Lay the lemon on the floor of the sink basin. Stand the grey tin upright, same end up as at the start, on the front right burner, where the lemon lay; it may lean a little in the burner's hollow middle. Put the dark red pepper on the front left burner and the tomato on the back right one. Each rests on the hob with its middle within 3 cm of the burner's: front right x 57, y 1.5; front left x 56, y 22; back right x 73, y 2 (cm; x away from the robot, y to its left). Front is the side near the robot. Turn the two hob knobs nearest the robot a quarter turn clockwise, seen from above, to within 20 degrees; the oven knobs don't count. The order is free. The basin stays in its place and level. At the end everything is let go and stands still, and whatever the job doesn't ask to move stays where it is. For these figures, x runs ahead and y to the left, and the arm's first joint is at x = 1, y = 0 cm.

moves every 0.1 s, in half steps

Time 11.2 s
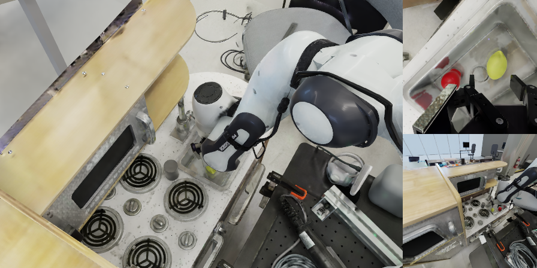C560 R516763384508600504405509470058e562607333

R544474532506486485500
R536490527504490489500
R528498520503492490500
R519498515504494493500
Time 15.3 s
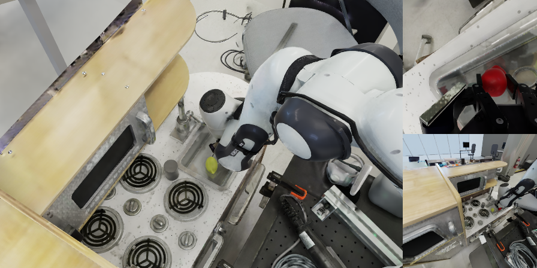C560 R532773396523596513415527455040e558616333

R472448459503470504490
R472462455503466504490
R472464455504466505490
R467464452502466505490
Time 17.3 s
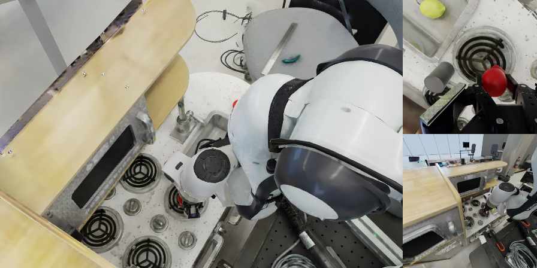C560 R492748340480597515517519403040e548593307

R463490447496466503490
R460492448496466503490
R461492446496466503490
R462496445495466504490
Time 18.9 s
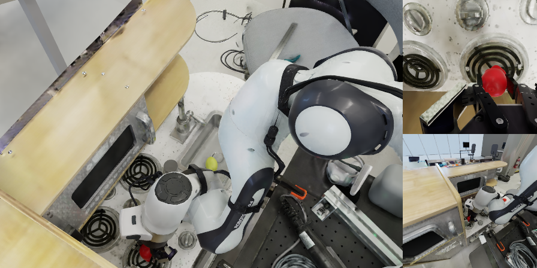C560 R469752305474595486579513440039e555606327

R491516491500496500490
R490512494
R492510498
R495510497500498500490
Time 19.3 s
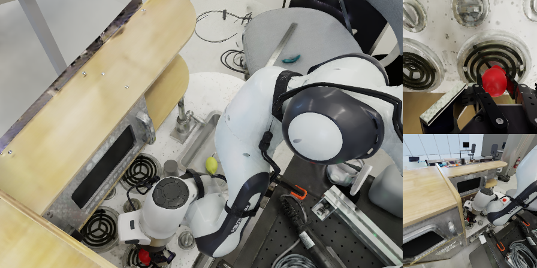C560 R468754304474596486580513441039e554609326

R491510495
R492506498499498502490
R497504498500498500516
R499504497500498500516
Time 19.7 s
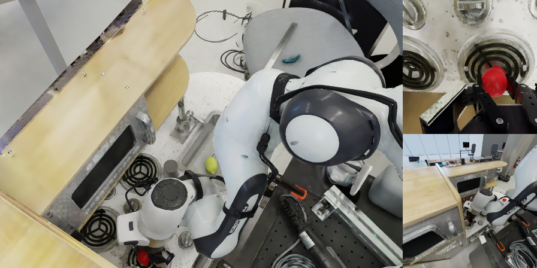C560 R467756303474595485580513442039e553610326

R499504497500498500516
R496502500500500500509
R495496502
hold
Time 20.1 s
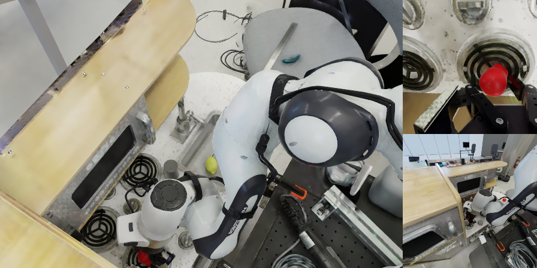C560 R467756303474596485581513442055e553611327

hold
hold
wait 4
R509478505501496498500
R516456509502492497500
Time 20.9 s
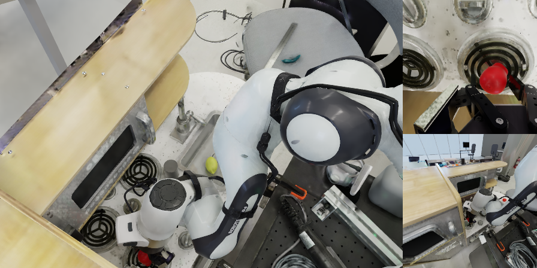C560 R467754303475596486582513444055e555609327

R531442515504484493492
R538446514505480491492
R546462516505480491485
R550470521505478491491
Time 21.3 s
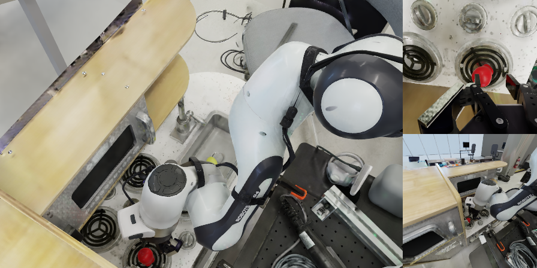C560 R474745307482597487589510455044e562600330

R557490525505478491483
R556502527505480491490
R553522525507480492492
R549530523509480491500
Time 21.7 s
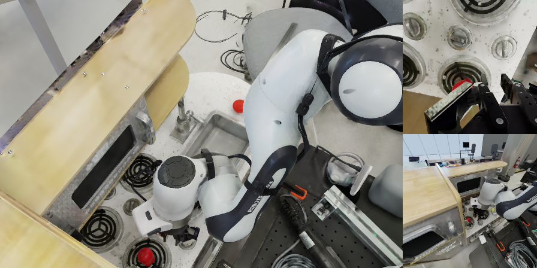C560 R487746313492599490596505471027e567597332

R541540521508480493500
R531542515507482495500
R517534510505488496500
R508530507504492497500
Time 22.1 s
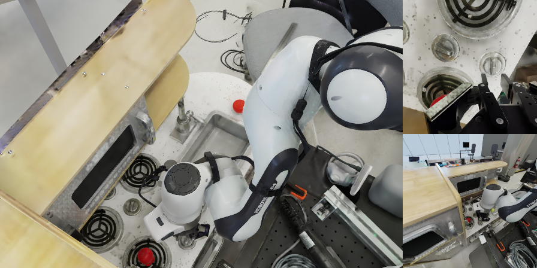C560 R493753316497600493598502482027e566599332

R505526507504492497500
R506528506504492497500
R504524505503494499500
R501514503
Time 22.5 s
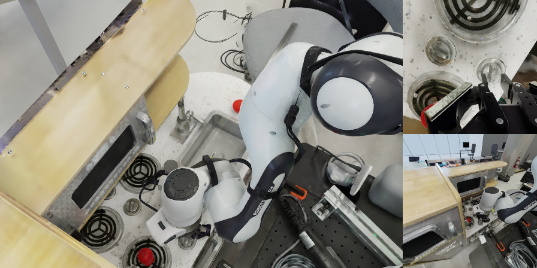C560 R495757316499600495599501487027e564602332

R501512503
R499514502
R499518502
R497512501
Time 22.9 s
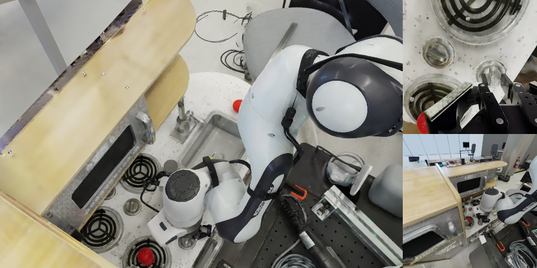C560 R495759317499600495599501487027e563603332

R497506501502502501500
R497502501502506501474
R498502499500510500474
R502500501500522500477
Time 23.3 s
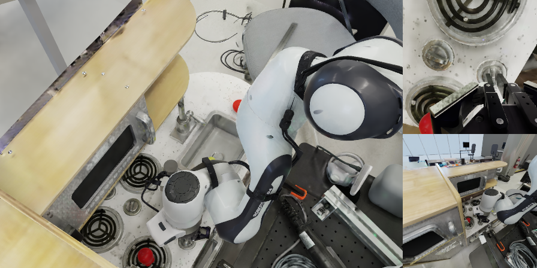C560 R495760317499600496598501480011e562604332

R503500502500532500487
R503502502499566497492
R503502502497598496492
R504502500499606497492
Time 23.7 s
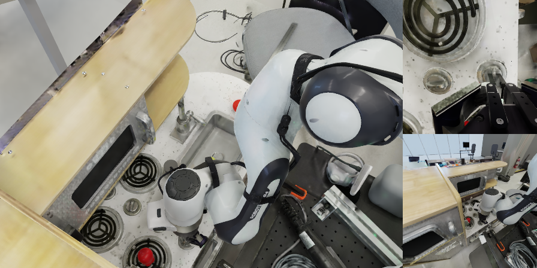C560 R495760317498600495578498437009e560602329

R504502500499606497492
R504502500500608496492
R503502499498608495492
R505502498499574497492
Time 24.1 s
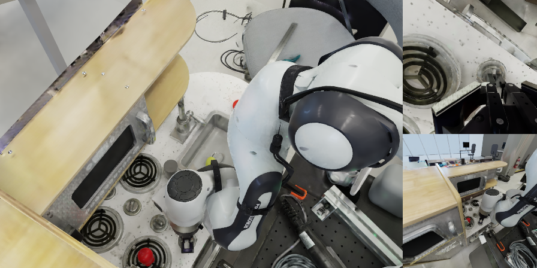C560 R494760317497600496506496400008e554599321

R506502497500542500492
R506500497500522500518
R506500497500508500518
R506500497501502498518
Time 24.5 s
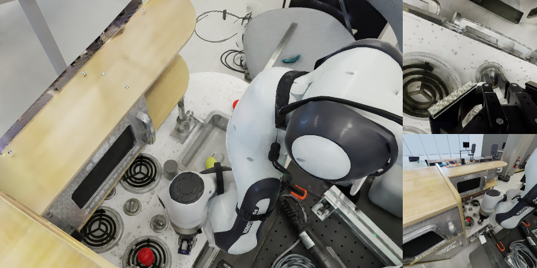C560 R495760317497600497486496401022e552598318

R499498502500500500509
hold
hold
hold
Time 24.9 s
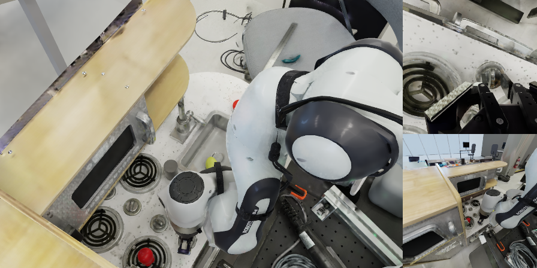C560 R495760317497600497486496401027e552598318

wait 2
R490484506500506500500
R482466513500512500500
R467460523503522499500
R459470525502530497500
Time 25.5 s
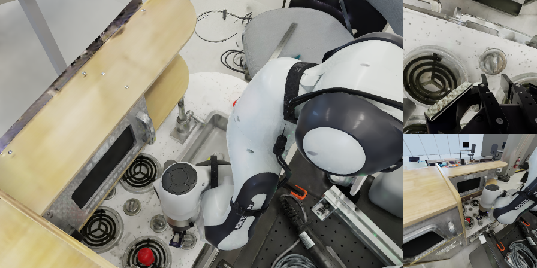C560 R490753320497600498473497404027e554595318

R451488526501534498500
R449496526501534498500
R453508527503532499500
R457514524502528497500
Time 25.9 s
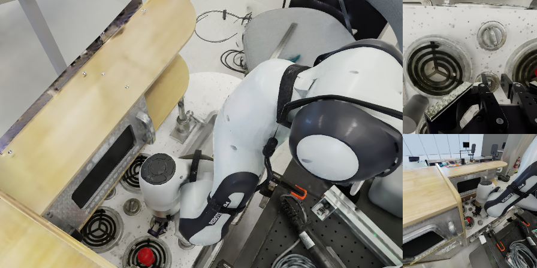C560 R480753326498600499451498413027e552597317

R468514516502518497500
R479518513501514498500
R487520511502514501500
R488524509503510499500
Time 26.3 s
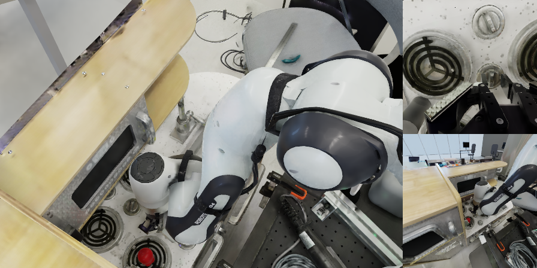C560 R476756328499600500441499419027e549602317

R487518507503508499500
R491508504
R498508503
R501512503
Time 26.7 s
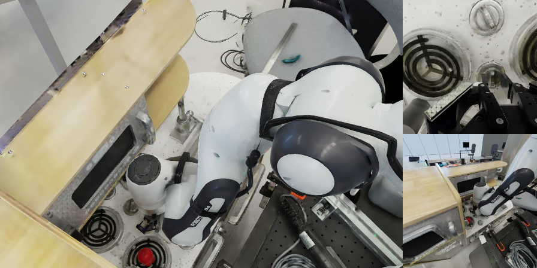C560 R475758329499600500439500421027e548604316

R497516501
R495510502502502501500
R496504503502504501500
R499500502500508500474
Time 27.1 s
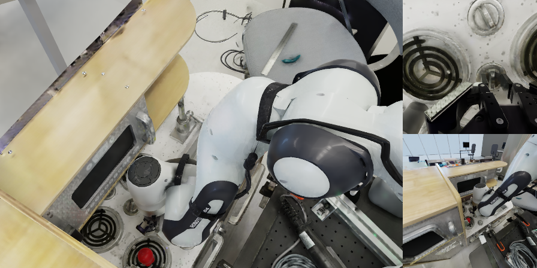C560 R475760329499600500437500422026e547605316

R499500502500508500474
R500500500502520501477
R498500499502534501486
R497500496502568501492
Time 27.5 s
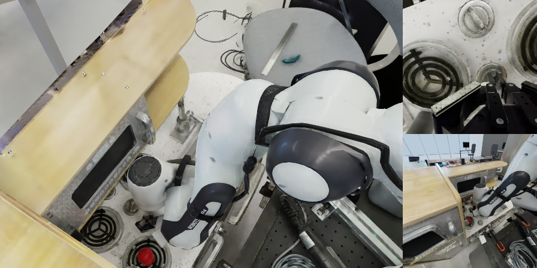C560 R475760329499600500421499439009e546605314

R498500499500598500492
R498500499503606499492
R500500500503608499492
R502500501503608499492
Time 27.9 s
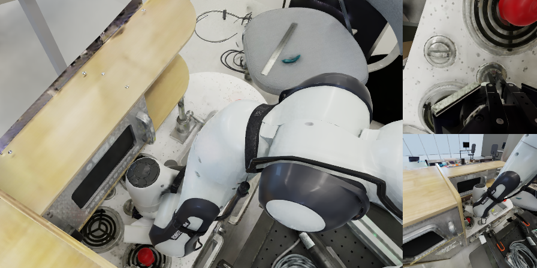C560 R474760329499600500401499516009e542604306

R503500502501606498492
R504500500501574498492
R503500499501544498492
R504498500501522498518
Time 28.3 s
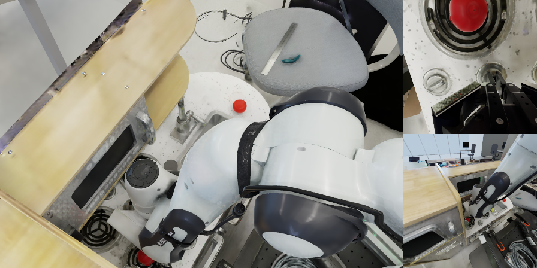C560 R474760329499600501420499560009e539604300

R504498500501508498518
R504498500501502498517
R499496502503500499508
hold
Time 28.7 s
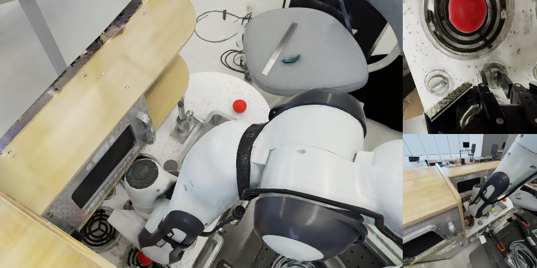C560 R475760329500600501421500562027e539604299

hold
hold
hold
hold
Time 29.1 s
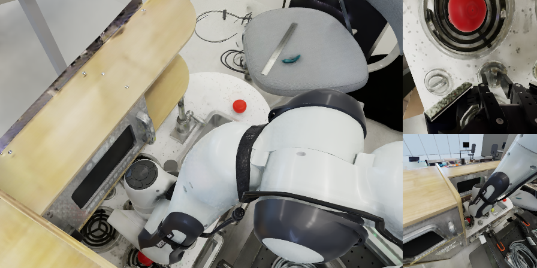C560 R475760329501600501422500562027e539603298

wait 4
R516484513
R529470525
R543466538504496497506
R546478541505494496506
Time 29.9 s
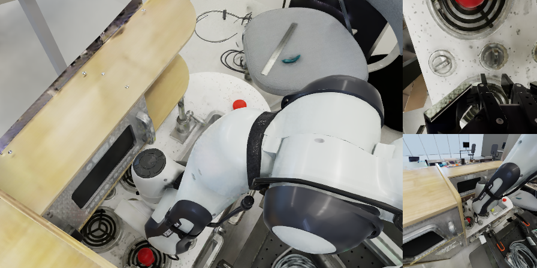C560 R480755334502600502421500561028e542598300

R547490542507494495512
R545490546507494495507
R546490549507494495514
R544492548507494495508
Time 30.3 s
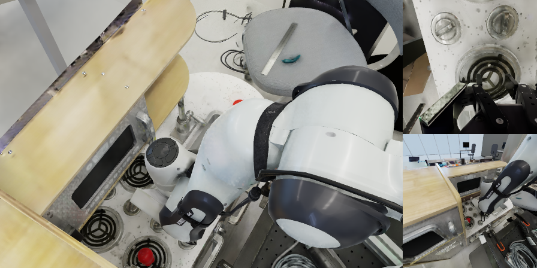C560 R491752345506599508418500558044e544595300

R542494551509492496514
R542494551509492496508
R541494550509494496514
R540494552507494495507
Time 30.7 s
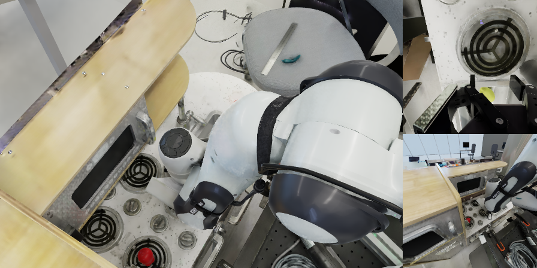C560 R499751354509599514416500554057e544594301

R539494554507492495512
R539496554507492495507
R539498554509494496509
R538498555509494496500
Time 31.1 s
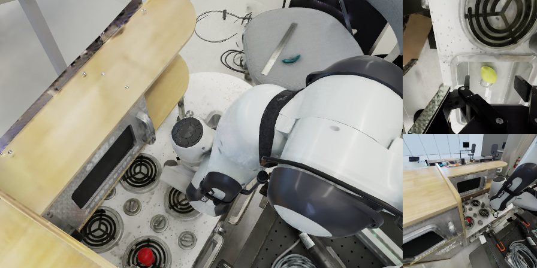C560 R509750367512597521413500550071e545594303

R535498556509492496500
R534498558509492496500
R534500558508494498500
R534502558508494498500
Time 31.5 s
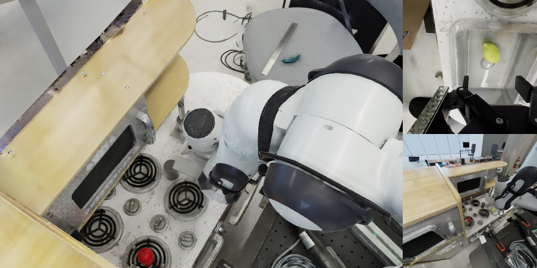C560 R517749379514595527411500546072e545596305

R530500560509492496500
R529500562509492496500
R528500561509494496500
R530500560508494498500
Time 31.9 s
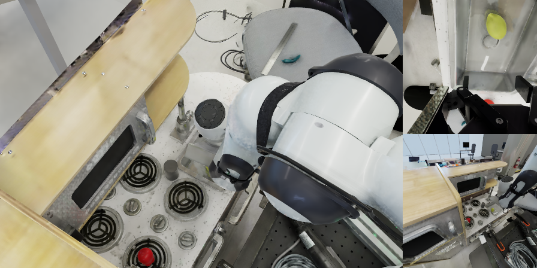C560 R523748390516593533409500542072e545599307

R527498563509492496500
R525500562509492496500
R524500564509494496500
R525500562508494498500
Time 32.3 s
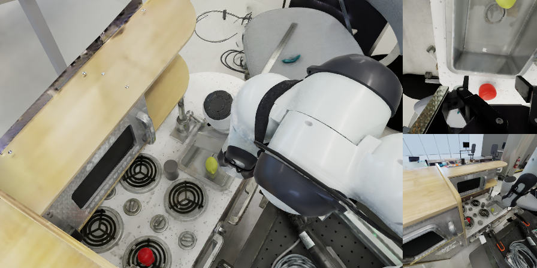C560 R530747404517590540407500538072e545603311

R514500540505494498500
R509500533503496499500
R508498532504496497500
R513498542505496498500
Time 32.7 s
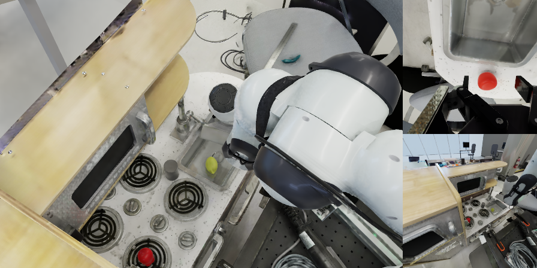C560 R533746412517588544406500535072e546605313

R509502528
R502500517503496499500
R501496519
R503494520503498499500
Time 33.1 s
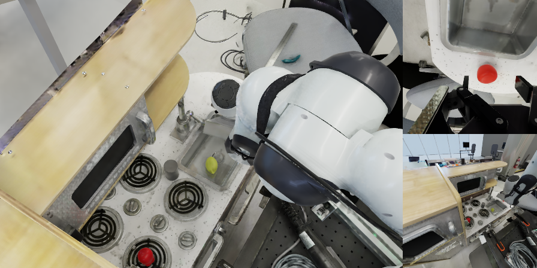C560 R534745416516587546406500533072e546606315

R505498516503498499500
R503498515
R503498515503496499500
R503498515
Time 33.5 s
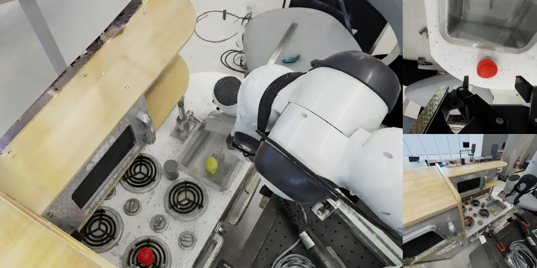C560 R535744419516587547405500532072e546606316

R502500513
R501502507
R498504503
R498504499
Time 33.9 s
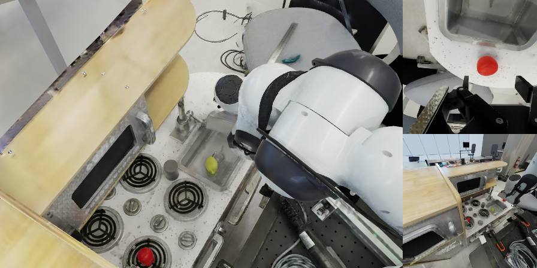C560 R535743420516586548405500532072e547607316

R497504501
hold
hold
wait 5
R505522512
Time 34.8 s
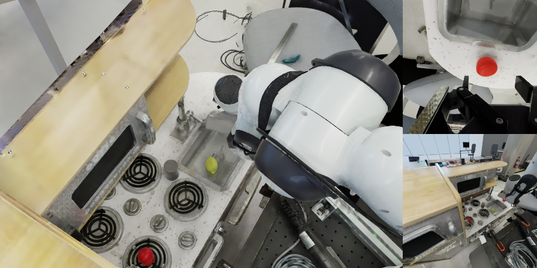C560 R535744420516586548405500532072e547607316

R508542523
R509554533
R505544528
R502532522
